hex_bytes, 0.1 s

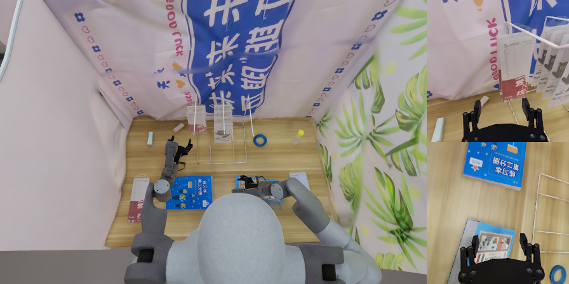R 123 1101 246, -50 84 20, -20 -34 92, 70. L -149 1016 439, 19 27 95, 98 2 -20, 71. Camera 1211, -1 92 39, 100 1 0

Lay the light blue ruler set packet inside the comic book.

7D087380D8767A474000D800800800800800800000
